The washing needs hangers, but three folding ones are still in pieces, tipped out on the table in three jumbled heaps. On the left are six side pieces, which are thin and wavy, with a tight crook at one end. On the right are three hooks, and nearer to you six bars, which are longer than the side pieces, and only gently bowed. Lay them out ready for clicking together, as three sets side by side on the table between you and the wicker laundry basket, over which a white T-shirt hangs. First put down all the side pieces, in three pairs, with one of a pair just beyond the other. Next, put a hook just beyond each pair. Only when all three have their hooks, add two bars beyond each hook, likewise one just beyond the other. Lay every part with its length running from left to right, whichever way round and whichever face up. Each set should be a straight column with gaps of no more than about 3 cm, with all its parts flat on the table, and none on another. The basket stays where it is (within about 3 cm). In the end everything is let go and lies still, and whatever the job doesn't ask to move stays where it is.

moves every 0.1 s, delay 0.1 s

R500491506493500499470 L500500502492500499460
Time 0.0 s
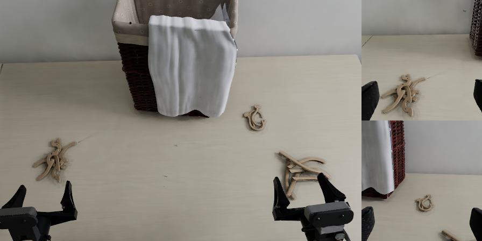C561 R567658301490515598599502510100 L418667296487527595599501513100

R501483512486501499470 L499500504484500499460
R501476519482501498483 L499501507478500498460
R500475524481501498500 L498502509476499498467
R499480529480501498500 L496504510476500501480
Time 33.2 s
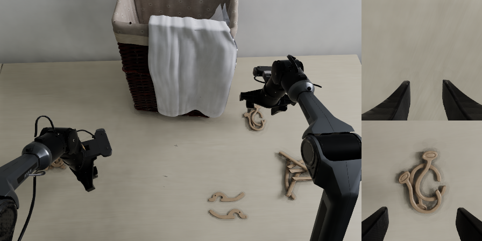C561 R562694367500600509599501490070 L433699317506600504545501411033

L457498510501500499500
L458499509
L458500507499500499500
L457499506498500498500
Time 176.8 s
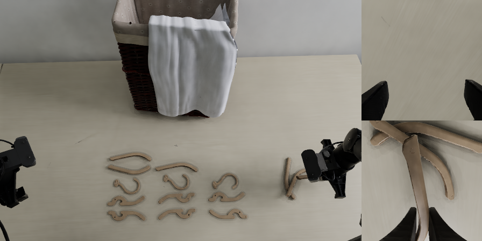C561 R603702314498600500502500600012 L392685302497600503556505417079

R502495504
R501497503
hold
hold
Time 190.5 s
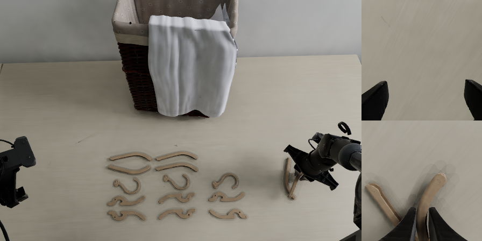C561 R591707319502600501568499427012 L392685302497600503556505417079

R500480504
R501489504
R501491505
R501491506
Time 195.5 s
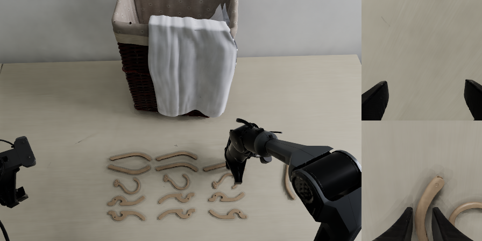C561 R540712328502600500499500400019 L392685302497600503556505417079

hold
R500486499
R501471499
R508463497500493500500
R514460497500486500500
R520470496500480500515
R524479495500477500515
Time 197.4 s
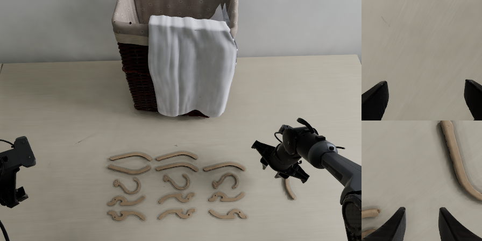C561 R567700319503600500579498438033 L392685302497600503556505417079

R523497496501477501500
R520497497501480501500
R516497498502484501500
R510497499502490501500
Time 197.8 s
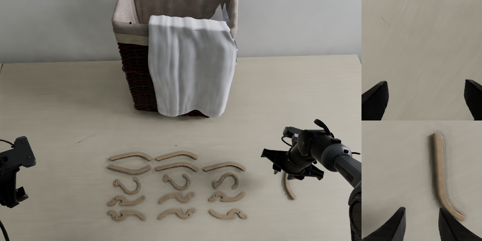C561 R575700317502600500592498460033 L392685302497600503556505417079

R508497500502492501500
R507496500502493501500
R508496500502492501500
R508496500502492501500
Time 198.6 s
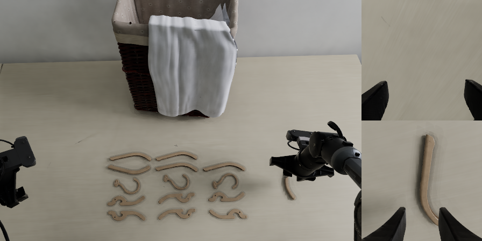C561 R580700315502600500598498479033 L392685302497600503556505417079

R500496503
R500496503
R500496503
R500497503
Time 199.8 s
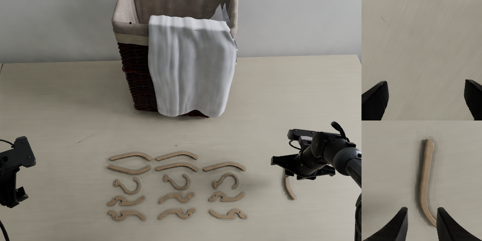C561 R581701316501600503598500479024 L392685302497600503556504417079

R500541498
R500532498
R500522499
R500513498
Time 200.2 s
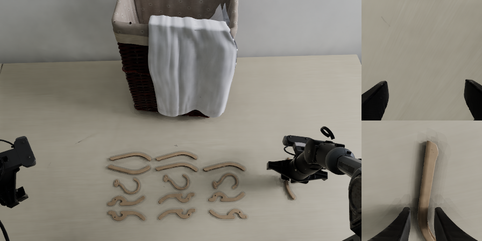C561 R581711316501600503598500480024 L392685302497600503556504417079

R499509497
R499507496
R499505496
R499504496
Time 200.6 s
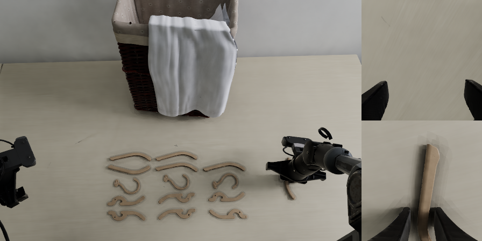C561 R581713317501600504598500480024 L392685302497600503556504417079

R499504496
R499503495498500500486
R499502496498500500486
R499502496498500500492
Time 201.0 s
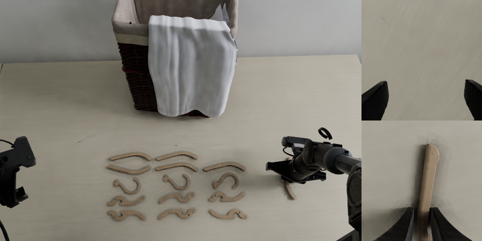C561 R581713317501600504598500479015 L392685302497600503556504417079

R499502496
R499502497498500500488
R499502496498500500488
R499489496498500500490
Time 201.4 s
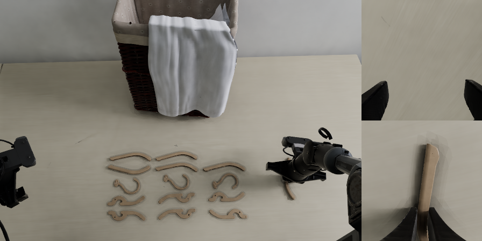C561 R581713317501600504598500479011 L392685302497600503556504417079

R499476496498500500490
R499466497499500500490
R500459502
R501470505
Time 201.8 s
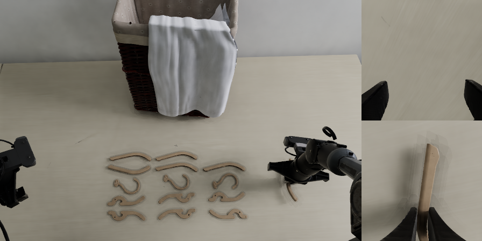C561 R581707315500600501598500479011 L392685302497600503556504417079

R501481505
R501490504
R501493505
R501493506
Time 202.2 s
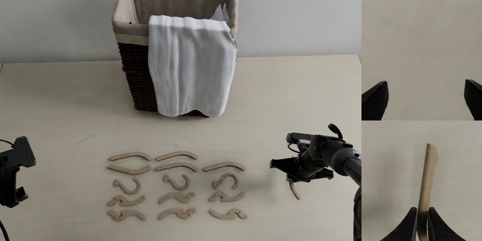C561 R581703314500600500598500479011 L392685302497600503556504417079

R501493506
R500494505
R500496503
R500498501
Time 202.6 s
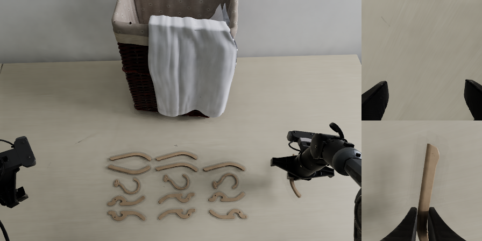C561 R581701316501600502598500479011 L392685302497600503556504417079

hold
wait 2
R492500503500492500490
R484500507501484501490
R478501509501477501490
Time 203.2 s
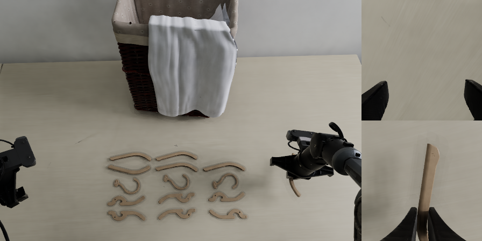C561 R579701317501600503599500485011 L392685302497600503556504417079

R476502509501475501490
R475503509501475501490
R475503509502475501490
R475503510502475501490
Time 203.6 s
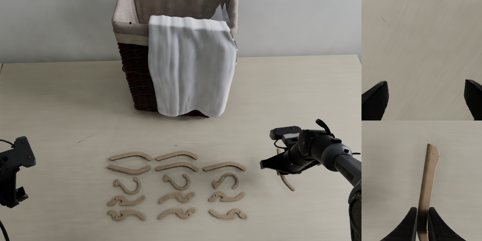C561 R572700319499600504600500509011 L392685302497600503556504417079

R475503510502475500490
R475503512502475500490
R475503512502475500490
R476503512503474500490
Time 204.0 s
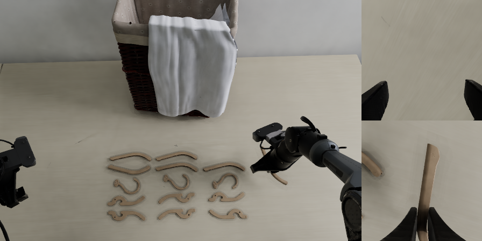C561 R564701321498600505593500536011 L392685302497600503556504417079

R475503511503474500490
R475503511503475500490
R475503512503475500490
R475503513503475500490
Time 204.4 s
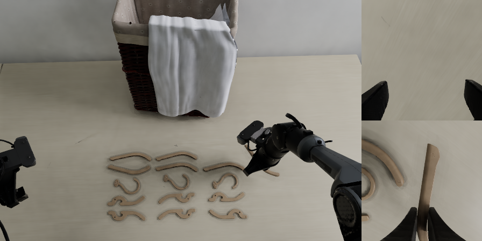C561 R557701324496600507579499561011 L392685302497600503556504417079

R475503513503475500490
R475503512503475500490
R474503511503475500490
R474503511503475500490
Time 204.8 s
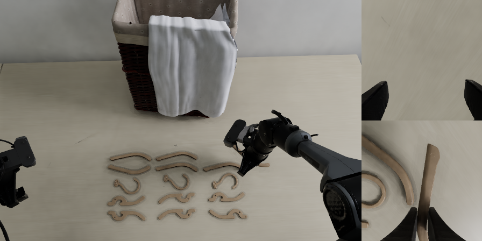C561 R549701327494599508559497581011 L392685302497600503556504417079

R475503510503475500490
R475504510503475499490
R475506510503475499490
R477512510503477499490
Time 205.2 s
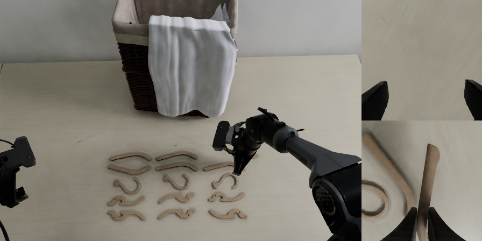C561 R540701330492599510532493595011 L392685302497600503556504417079

R481517508503480499490
R484519508502484499490
R489514506502490500490
R494513505502494500490
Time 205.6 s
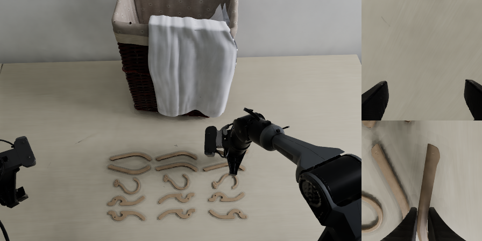C561 R536705332492599510515492599011 L392685302497600503556504417079

R497512504502497501490
R498513503
R499514501
R500515499
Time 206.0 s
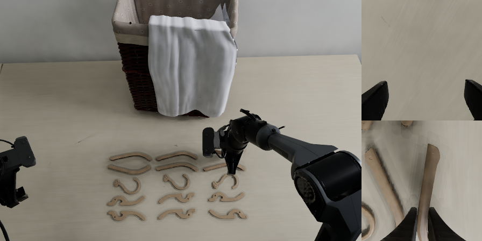C561 R535708333491599512511489599011 L392685302497600503556504417079

R500514498
R501513497
R501511497
R501509497
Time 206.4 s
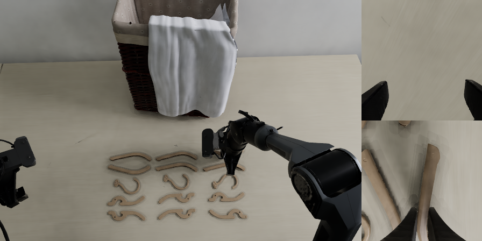C561 R534710334491599512511489599011 L392685302497600503556504417079

R501508497
R501508497
R501507497
R501505498499500500514
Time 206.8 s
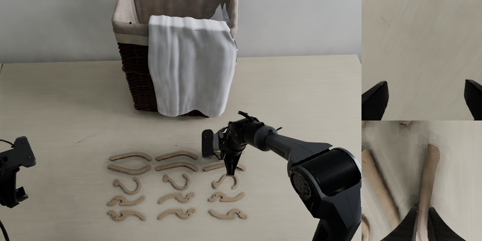C561 R534711333490599512511489599011 L392685302497600503556504417079

R501502499499500500507
hold
hold
hold
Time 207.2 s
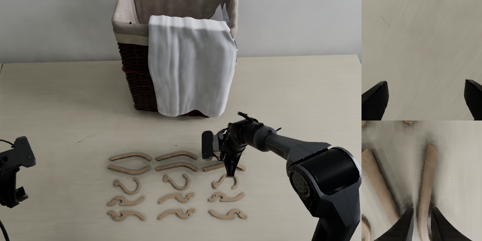C561 R534712333490599511510490599017 L392685302497600503556504417079

hold
R501487499
R501473499
R506463497500502500500
R511458496500504500500
R520462493499507500540
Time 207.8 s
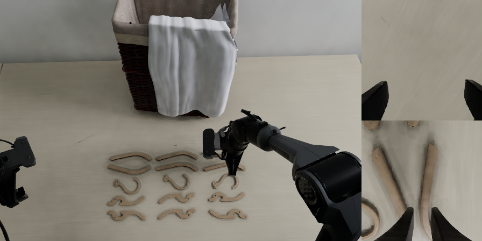C561 R535704331490599510511491599017 L392685302497600503556504417079

R527467490498509499540
R533473487498510499540
R536479483497511498529
R538484481496511498516
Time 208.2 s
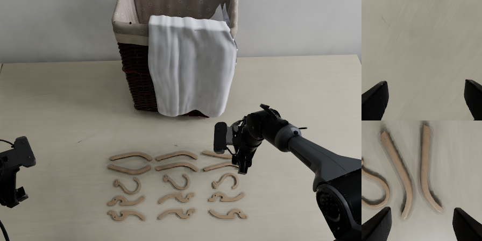C561 R543695329491599510519492598069 L392685302497600503556504417079

R539487480496512498505
R540489480497512498500
R540490480497512498500
R540491480497512498500
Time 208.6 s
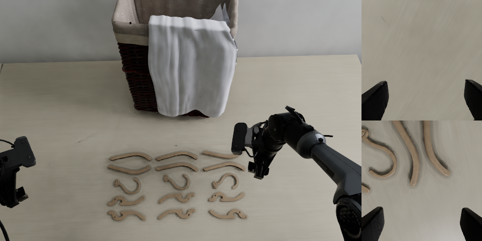C561 R554691324493599508532495595079 L392685302497600503556504417079

R540492480497511498500
R540492480496511498500
R540492479496511497500
R527494485497507498500
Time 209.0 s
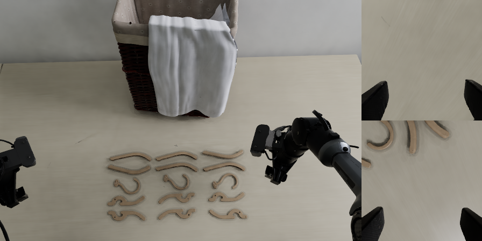C561 R566689319494600506545497589079 L392685302497600503556504417079

R525495485498506497500
R524495486498505498500
R526495486498505498500
R519496489498503498500
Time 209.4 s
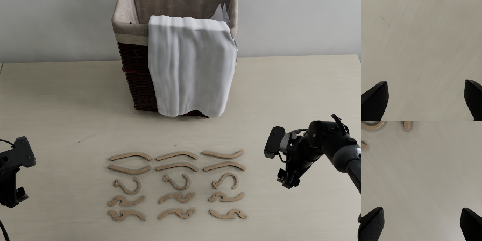C561 R574687315496600505552498585079 L392685302497600503556504417079

R516496490498503498500
R514496490498503498500
R514496490498503498500
R513497491498502498500
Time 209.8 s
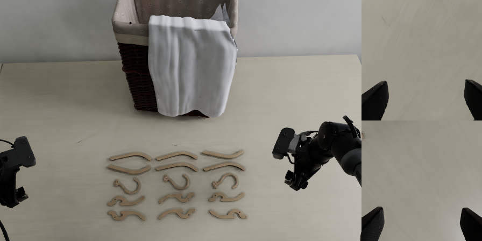C561 R578687313496600504556499583079 L392685302497600503556504417079

R513497491498502498500
R512497492498502498500
R512497492498502498500
R511497492
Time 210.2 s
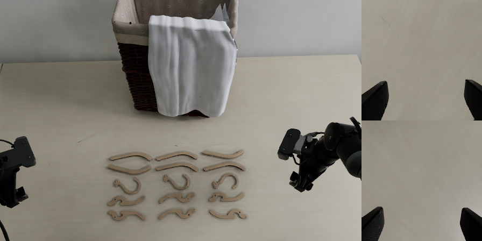C561 R581686312497600503559499581079 L392685302497600503556504417079

R508497493
R505498494
R504498495
R504498495
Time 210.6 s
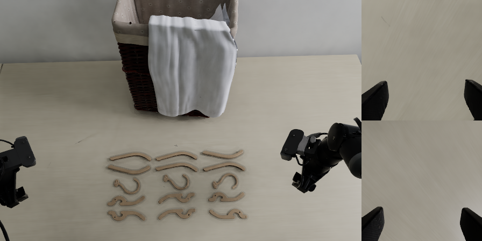C561 R583686311497600503559499580079 L392685302497600503556504417079

R504498496
R504498496
R503499497
R502499498
hold
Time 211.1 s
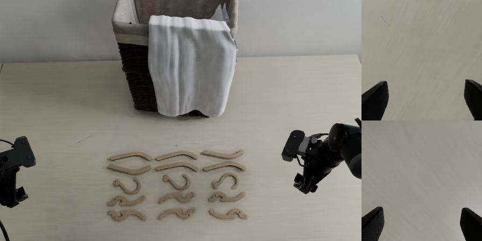C561 R584685311498600502559499581079 L392685302497600503556504417079

hold
hold
hold
hold
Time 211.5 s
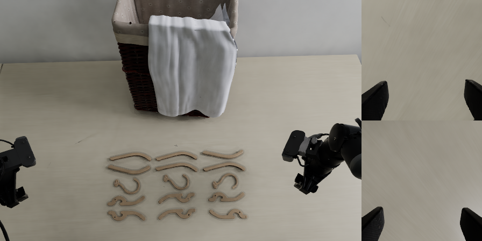C561 R584685310499600502559499581079 L392685302497600503556504417079

hold
hold
hold
hold
